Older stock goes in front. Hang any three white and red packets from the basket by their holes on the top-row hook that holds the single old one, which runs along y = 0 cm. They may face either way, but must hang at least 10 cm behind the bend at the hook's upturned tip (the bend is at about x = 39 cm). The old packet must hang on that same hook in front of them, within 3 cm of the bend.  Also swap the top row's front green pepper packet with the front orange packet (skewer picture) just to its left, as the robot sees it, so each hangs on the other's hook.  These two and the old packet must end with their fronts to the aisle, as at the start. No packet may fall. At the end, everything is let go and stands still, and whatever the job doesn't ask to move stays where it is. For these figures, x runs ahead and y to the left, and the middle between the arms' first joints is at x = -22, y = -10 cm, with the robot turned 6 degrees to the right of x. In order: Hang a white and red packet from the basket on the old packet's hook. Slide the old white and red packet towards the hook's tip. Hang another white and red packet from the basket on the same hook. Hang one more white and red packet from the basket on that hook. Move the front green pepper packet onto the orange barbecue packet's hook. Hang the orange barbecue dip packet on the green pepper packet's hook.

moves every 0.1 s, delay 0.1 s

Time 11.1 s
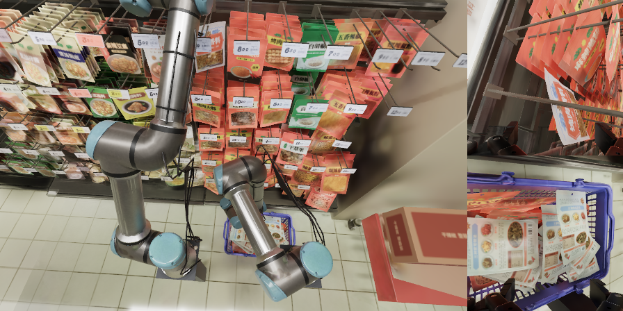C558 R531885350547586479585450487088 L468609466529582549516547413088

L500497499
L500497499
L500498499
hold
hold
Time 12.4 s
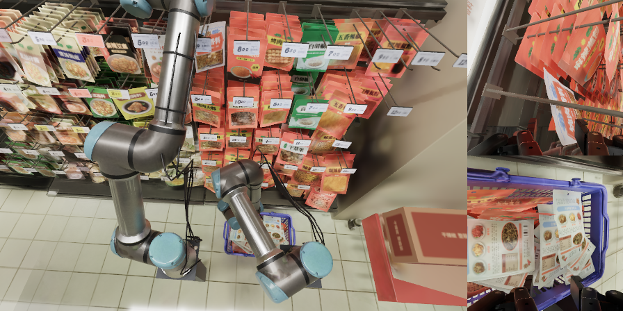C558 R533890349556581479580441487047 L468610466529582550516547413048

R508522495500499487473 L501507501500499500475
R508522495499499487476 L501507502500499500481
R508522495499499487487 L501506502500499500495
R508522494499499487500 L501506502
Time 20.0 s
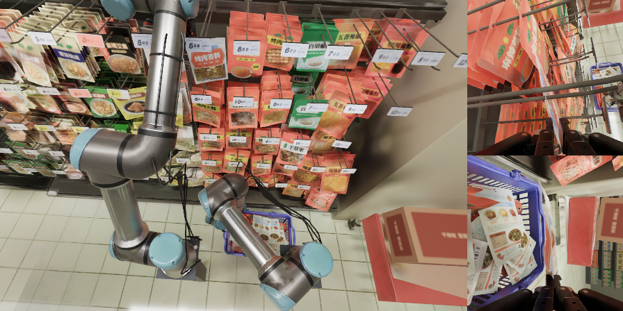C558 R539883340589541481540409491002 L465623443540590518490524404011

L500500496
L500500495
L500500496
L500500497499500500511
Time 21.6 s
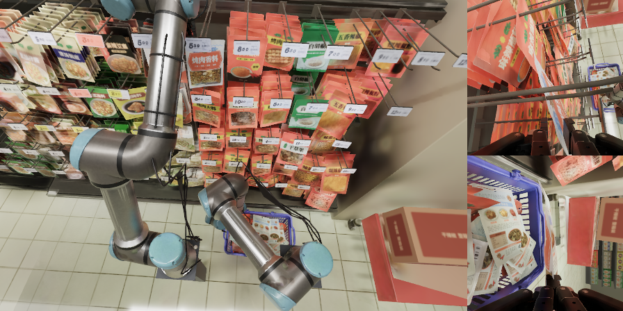C558 R539883340589541481540409491002 L466624442540590517490523403022

hold
hold
hold
hold
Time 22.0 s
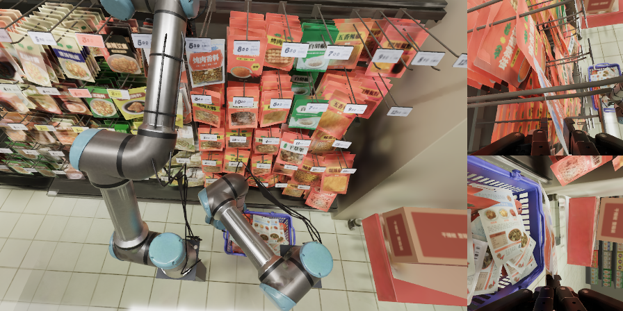C558 R539883340589541481540409491002 L465623442540590517490523403022

hold
hold
hold
hold
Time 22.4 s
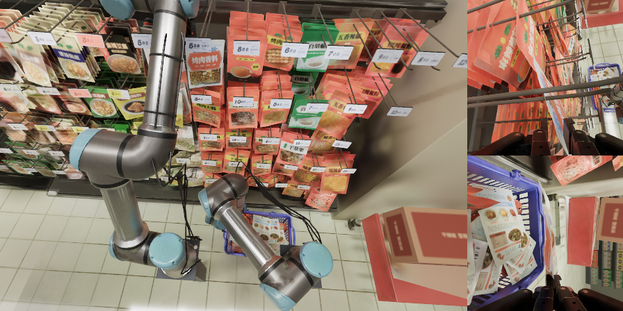C558 R539883340589541481540409491002 L465623441540590517490523403022

hold
hold
hold
hold
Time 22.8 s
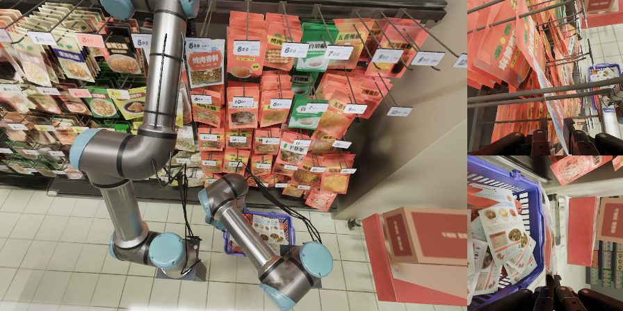C558 R539883340589541481540409491002 L466623441540590517490523403022

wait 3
R496496503500501501498 L500497500
R492492505501501503498 L499494500
R488489507501502504498 L499491500
R484486508502502506498 L499489500501500500500
R483485509502502506498 L499488499
R482484509502502507498 L499488499
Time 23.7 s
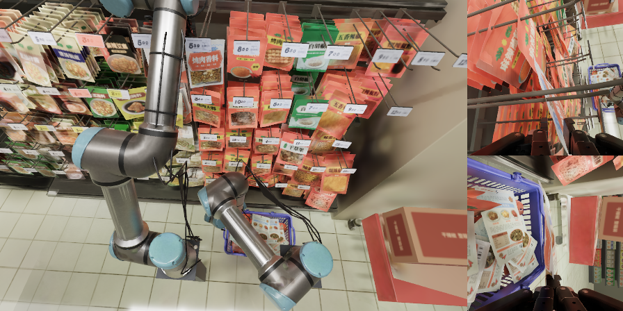C558 R537880341587544480543410490002 L466621441540590518490523403022

R482484509502501507498 L499488499502500500500
R485487507502501505498 L500490499
R486487507501501505498 L499489499503500500500
R485486507501501505498 L498488498504500500500
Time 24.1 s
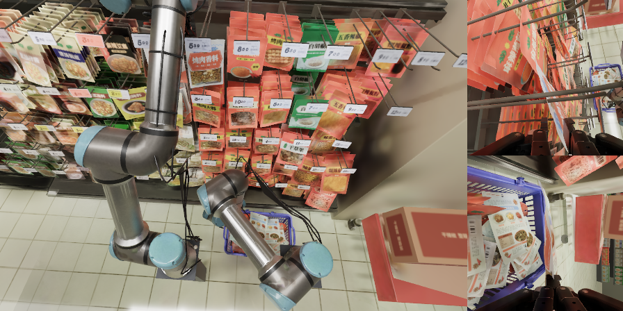C558 R533877343585549480547413488002 L465618441540590519490525404022

R484485508501501506498 L497487497504499500500
R483484509502501506498 L496484496505499500500
R483483509502502507498 L495483495506499500500
R483483509502502507498 L495483495506499500500
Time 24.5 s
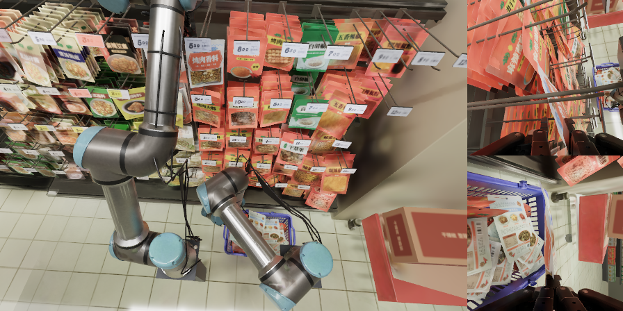C558 R529874345582553479551415487002 L465615441540589522491528404022

R483483509502502507498 L495482494506499500500
R485485508501501506498 L495484495506499500500
R485485508501501506498 L494484494506499500500
R485484508501501506498 L494484494507499500500
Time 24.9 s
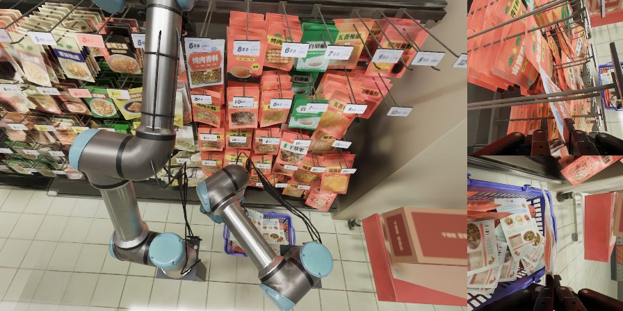C558 R526870347579558479556418485002 L464611440539588527491532406022

R484484508502501506498 L493483494508499500500
R484483508502501506498 L492483493508499500500
R484482508502501506498 L492482493509499499500
R483482508502501507498 L492482493509499499500
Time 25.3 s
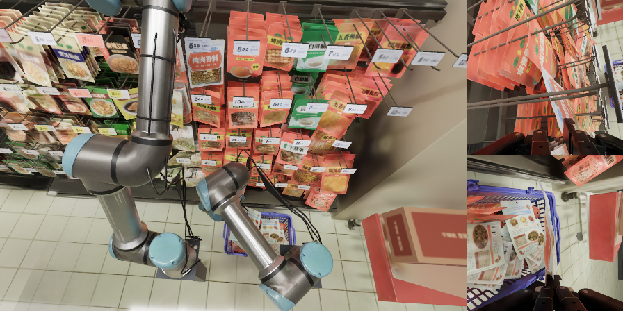C558 R522866349576562479559421483002 L462608438539586532492538408022

R483482508501501507498 L492482492509499499500
R485484507501501506498 L493484493508499500500
R485484506501501506498 L493485492508499500509
R486483506501501506498 L493487491508499500509
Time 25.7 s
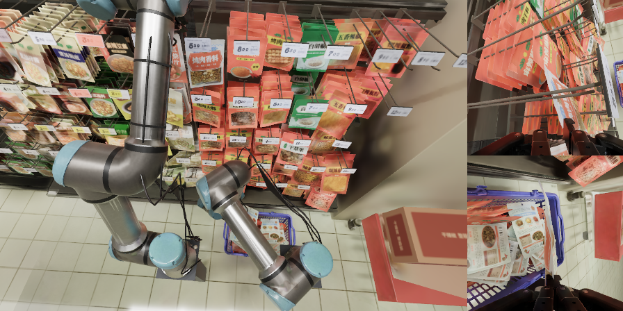C558 R519862350572566479563425482002 L461604437540583538493544411022

R485483506502501506498 L493487490508499500509
R485482507502501507498 L493488489508499499509
R484481507502500507498 L493488488509500499500
R484481507502500507498 L493488488509500499500
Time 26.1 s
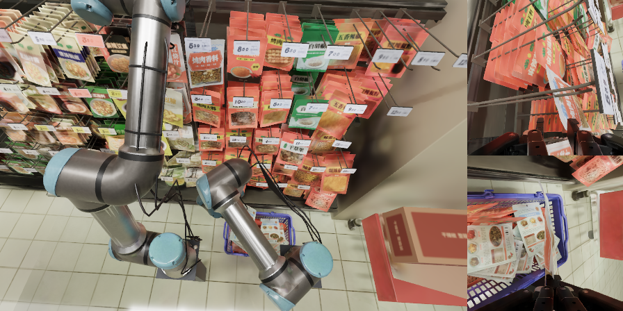C558 R515858352569570480567428481002 L459601435540581544494550414031

R484481507502500507498 L493488488509500499500
R486483506501500506498 L494489489508500499500
R486483506501500506498 L494491488507500499500
R486483505501500506498 L495493486507500499500
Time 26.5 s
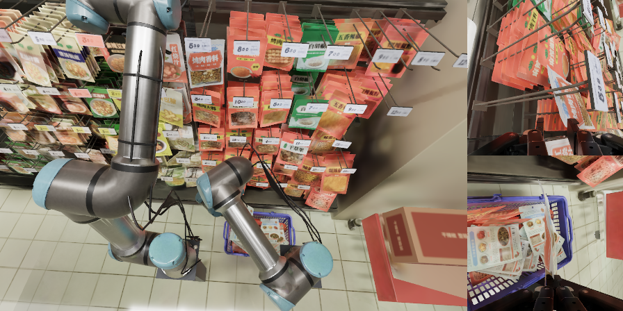C558 R512854353565573480571432480002 L458599432540577549494556417031

R485482505502500507498 L495495484508500499500
R485481505502501507498 L495496483508500498500
R485480506502500507498 L495496482509501498500
R484480506502500507498 L496497482509501498500
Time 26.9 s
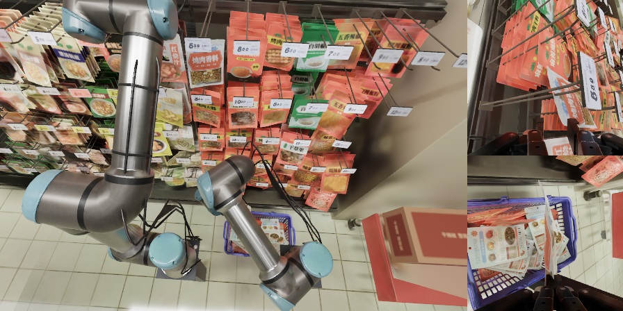C558 R508850354561577481574436479002 L457598428541573554495561421031

R484479506502500507498 L496497481509501498500
R487482505501500506498 L496497484508501499500
R487482504501500506498 L496497484507501498500
R487482504501500506498 L496498483507500498500
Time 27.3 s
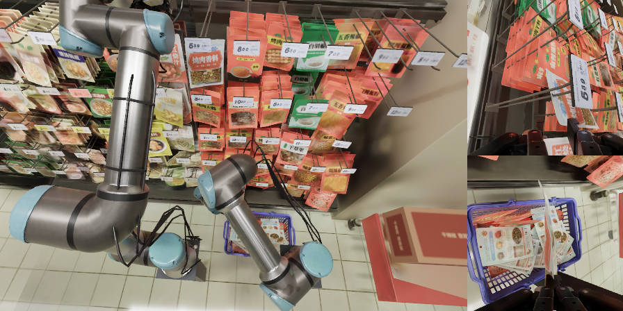C558 R505845356557580482577441478002 L456598424543569559495566425031

R486481504502500507498 L495498482508500498500
R486480504502500507498 L495498481508500497500
R485479504502500507498 L495498481508501497500
R485479504502500507498 L495499480508501497500
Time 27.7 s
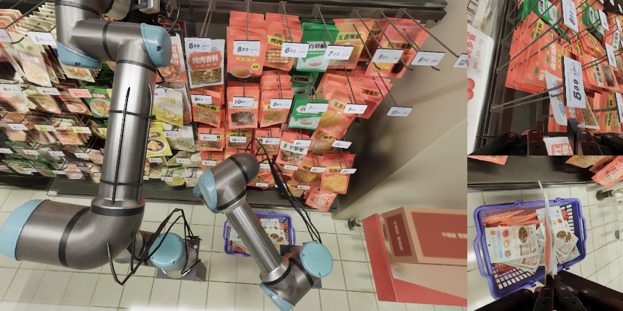C558 R502841356552584483581445477002 L455597420544564563496571430031

R485479505502500507498 L495499480508501497500
R487482504502499507498 L496499483507501498500
R488481504502499507498 L495501485505500497500
R488481503502499507498 L495504487503500495500
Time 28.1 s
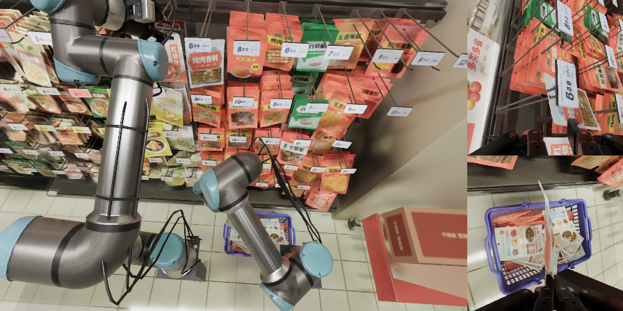C558 R499837357548587485584450477002 L454597416546559566498575434031

R487480503502499507498 L494506488501500494500
R487479503502499507498 L494508489500499493500
R486478503502499507498 L493508489500499492500
R486478503502499507498 L493509489500499492500
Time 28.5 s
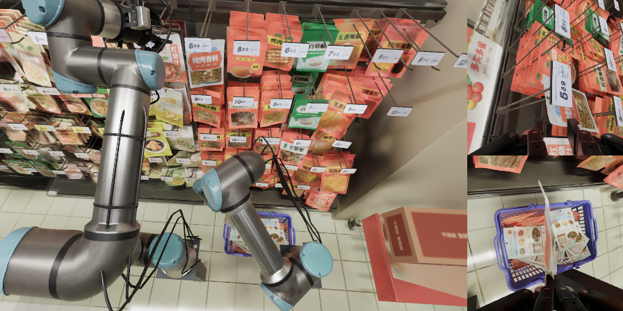C558 R496832358543589487586455477002 L453599414549557566502576435031

R486478503502499507498 L493509489499499492500
R488481502501499506498 L494508490499500493500
R491486501501500505498 L494510491498500492500
R494491501501500503498 L493513492496500490500
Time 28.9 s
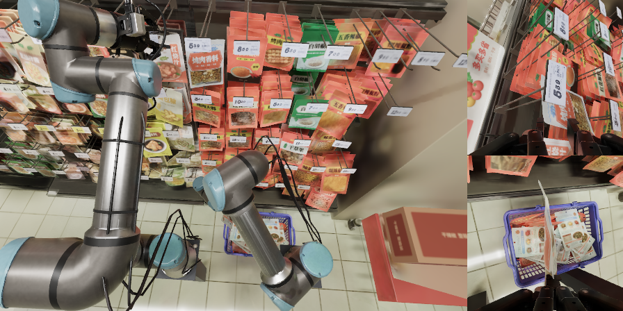C558 R493827359538592488589460477002 L451602411552554566507575434031

R497495501 L492516492495499488500
R498497501 L491517492494499487500
R499498500 L491518492493499487500
L490519491493499486500
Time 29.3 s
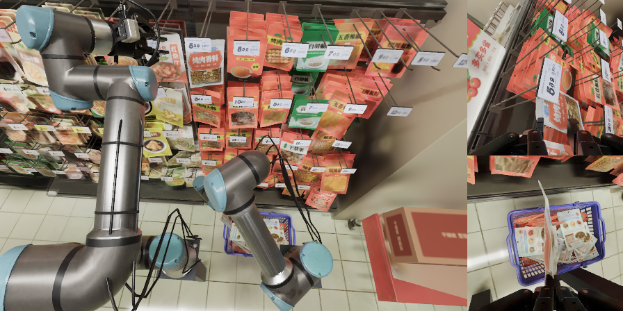C558 R492826359537592488589462477002 L449606410557552564514571431031

L490519491492499486500
L490519491493499486500
L490519491492499486500
L490519492493499486500
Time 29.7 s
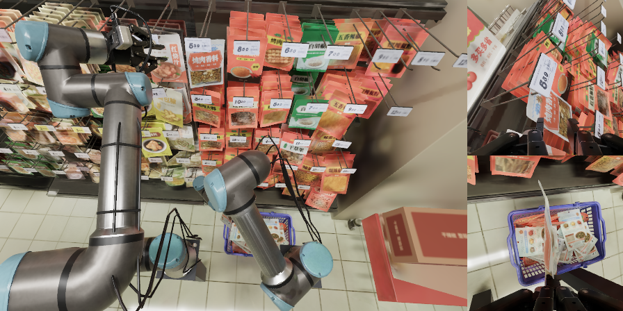C558 R492826359536592489589462476002 L447610408562549561523564426031

L490520492492499486500
L491520493493499486500
L491521494492499486500
L492521496492499486500
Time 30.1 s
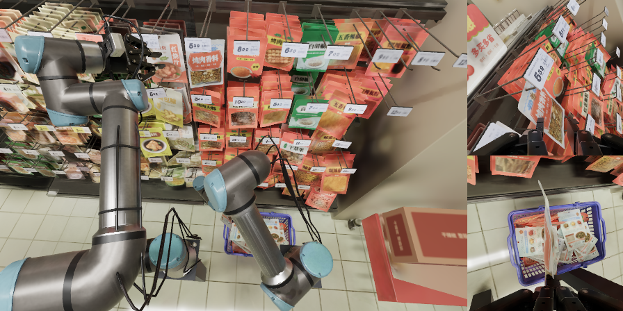C558 R492826359536592489589462476002 L445615406567545559530556423031

L492522497492499486500
L492521498492499486500
L494521501493499486500
L495521504493499487500
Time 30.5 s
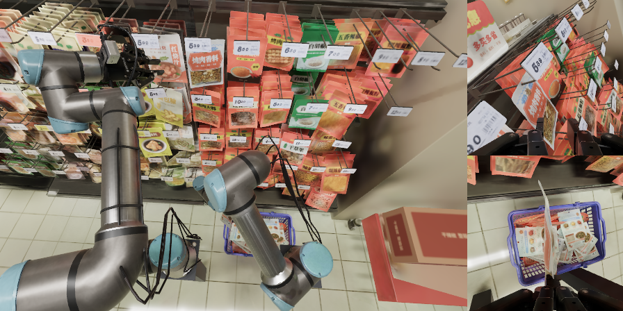C558 R492826359536592489589462476002 L443620405572541556537547420031

L497521506493499487500
L497522508493499487500
L498519508494499489500
L499518510494499490500
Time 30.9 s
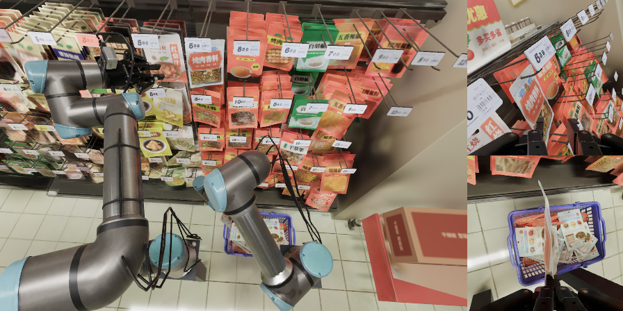C558 R492826359536592489589462476002 L442625407576536555542538417031

L500518511495499491500
L501518513495499491500
L501518514495499491500
L502519515495499490500
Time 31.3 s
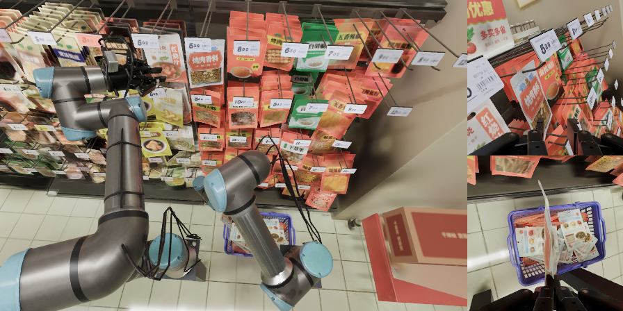C558 R492826359536592489589462476002 L443630409578532554545531416031

L502518515495500491500
L502518515495500491500
L502518515495500491500
L503518516495500491500
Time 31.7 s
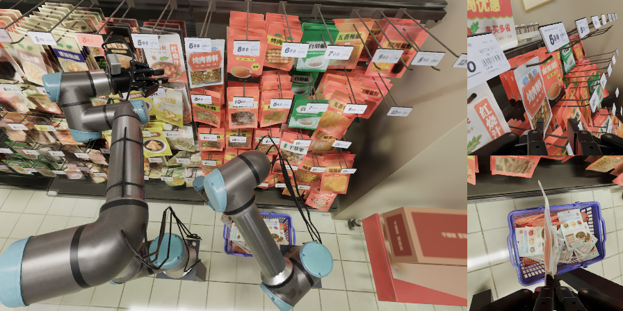C558 R492826359537592489589462476002 L443634413580529553548523415031

L503517516495499491500
L503517516495499491500
L503516515496499492500
L503515514496500492500
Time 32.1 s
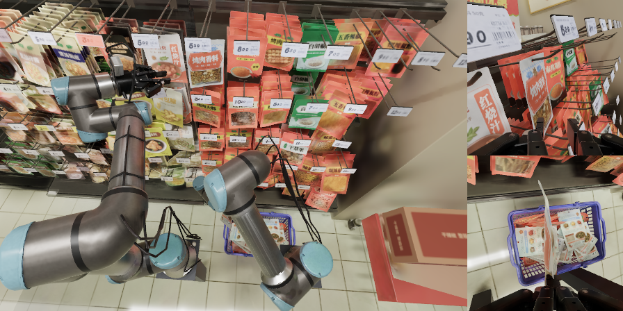C558 R492826359537592489589462476002 L444638416581525552550517415031

L503514512496500493500
L502513511497500494500
L502511510497500495500
L502510509497500495500
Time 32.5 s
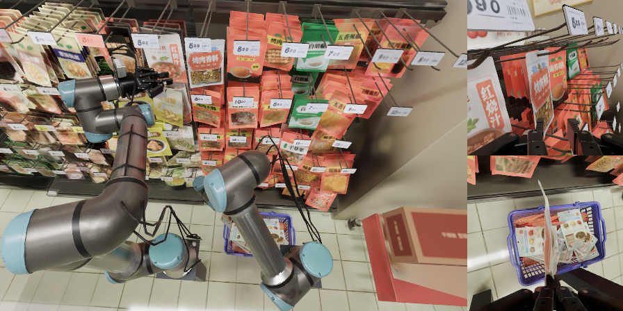C558 R492826359537592489589462476002 L444641420583522552551511414031

L502509508497500495500
L501508508498500496500
L501508507498500496500
L501507506498500497500
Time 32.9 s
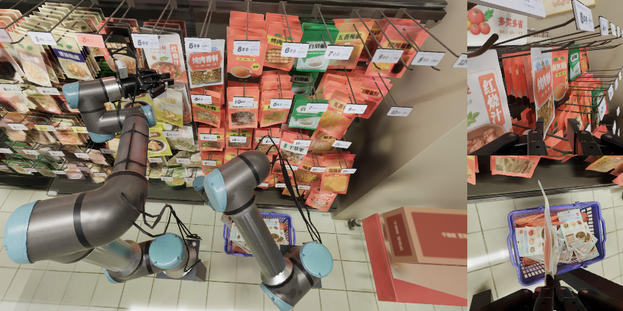C558 R492826359537592489589462476002 L445643422583520551551507414031

L501506506498500497500
L501506505498500497500
L501505505
L501504504
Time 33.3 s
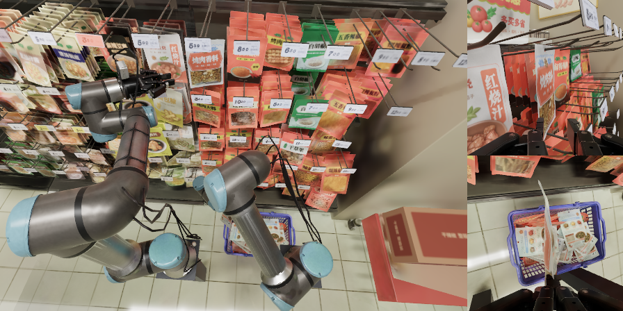C558 R492826359537592489589462476002 L445645423584518551551504414031

L501504504499500498500
L501504503
L501503503
L501503503499500498500
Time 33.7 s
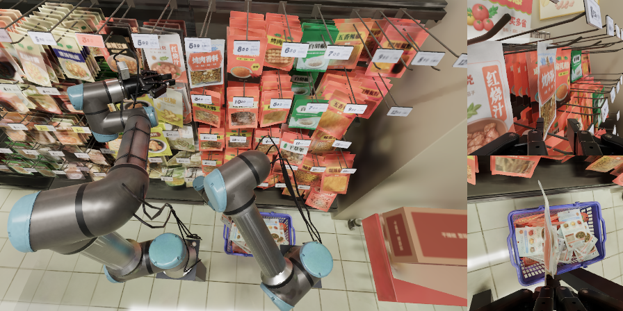C558 R492826359537592489589462476002 L445646424584518551551503414031

L500503503
L500503503
L500503503499500498500
L501503503
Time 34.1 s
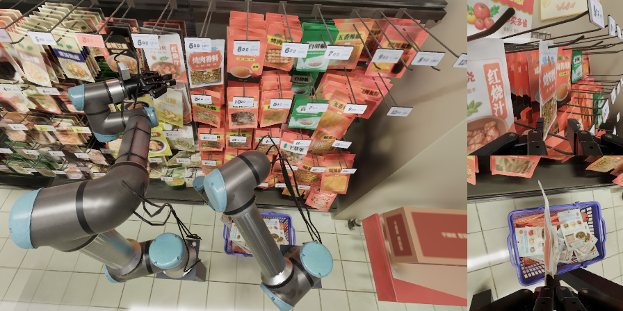C558 R492826359537592489589462476002 L445647425584517551552502414031

L501503503
L501503503499500498500
L501503503
L500502502
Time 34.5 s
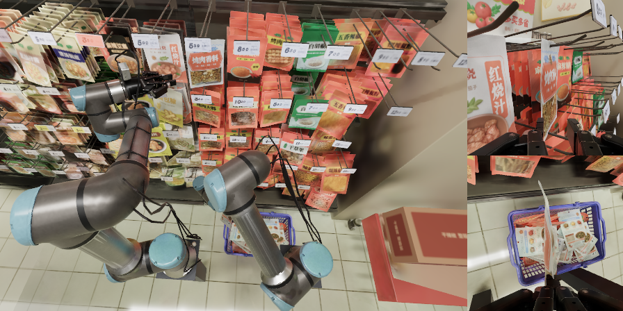C558 R492826359537592489589462476002 L445647425584516551552500414031

hold
hold
hold
hold
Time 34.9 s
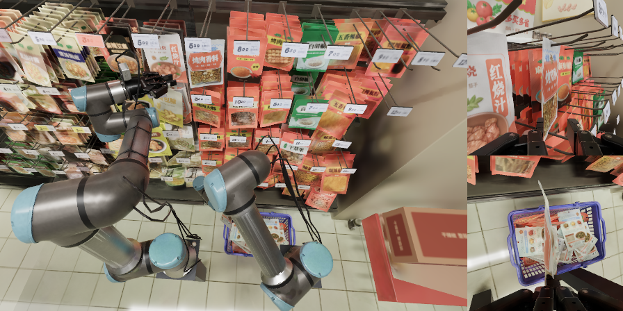C558 R492826359537592489589462476002 L445648426585516551552500414031

hold
L504500505
L507501509
L511502514
L513503517
L515504518
L512503515
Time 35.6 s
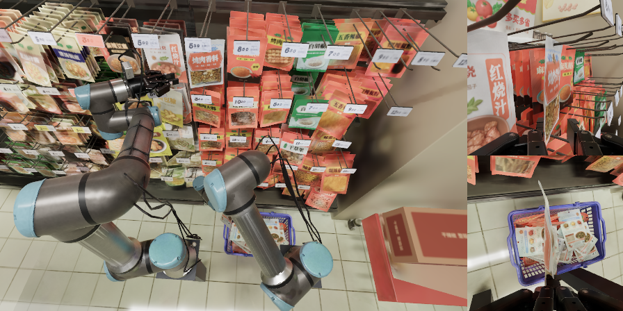C558 R492826359537592489589462476002 L448648429585516551552500414031

L513503514
L513503515
L515503516
L516503517
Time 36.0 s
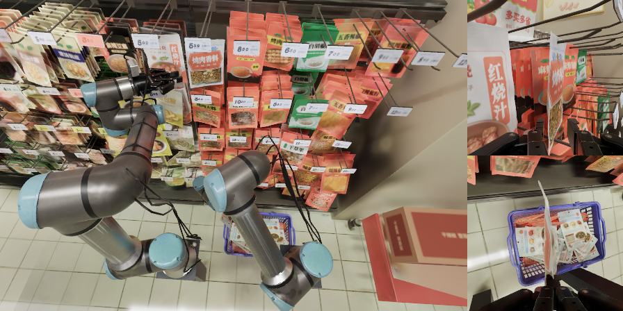C558 R492826359537592489589462476002 L451649433585516551552500414031

L514503515
L516503514
L517503513
L517502511
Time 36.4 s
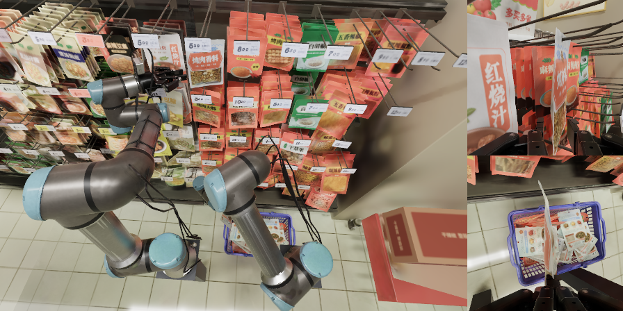C558 R492826359537592489589462476002 L454650436585516551552500414031

L519502510
L520502510
L518502509
L516501502500499500484
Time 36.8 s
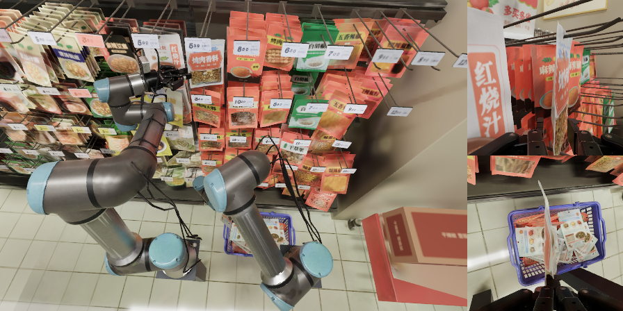C558 R492826359537592489589462476002 L459650439585516551552500414031

L513501495500499500484
L509501494500500500470
L506499493500500500470
L503499495500500500479
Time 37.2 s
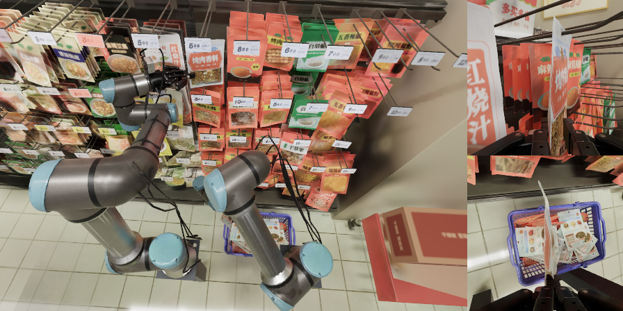C558 R492826359537592489589462476002 L462651438584516551552500414014

L502499497500500500486
L501499498500500500494
L501499498501500500495
hold
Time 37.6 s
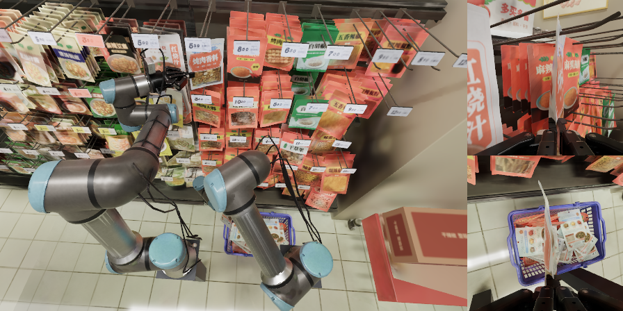C558 R492826359537592489589462476002 L462651438584516551552499415005

hold
hold
hold
hold
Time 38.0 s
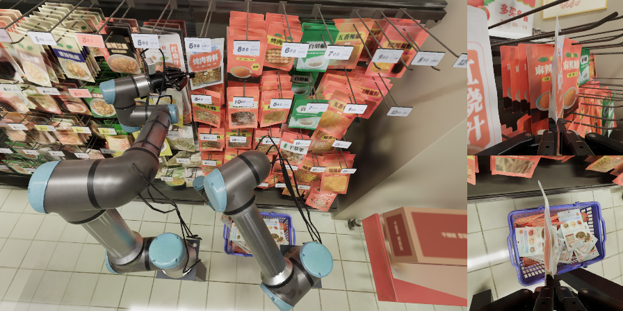C558 R492826359537592489589462476002 L462650437584515551552500415004

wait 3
L497498497498506501496
L494497493496513503496
L494496487495515502496
L494496482495515501496
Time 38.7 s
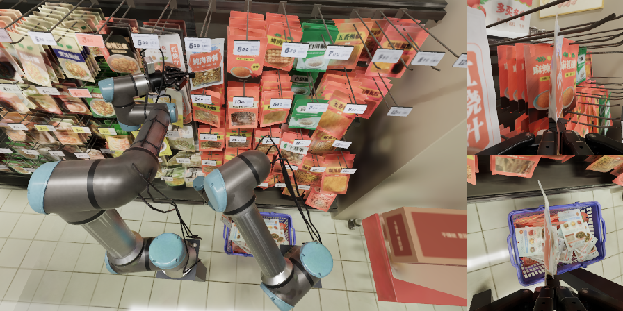C558 R492826359537592489589462476002 L462650436587518546547499411004

L496496480496513499496
L497496484497509498496
L498497484498507498496
L498498485498505499496
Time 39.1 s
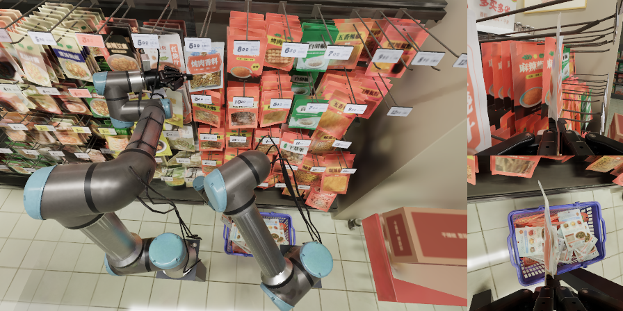C558 R492826359537592489589462476002 L461649432591519537538496408004

L498498485498505499496
L498499485498504499496
L498500489498503500497
L498500490498503500497
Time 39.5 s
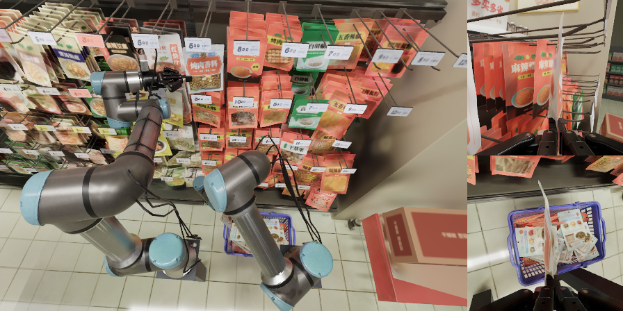C558 R492826359537592489589462476002 L461649429593518532534495406004

L498500491499503500497
L498500491499503500497
L498500491499503500497
L498500491
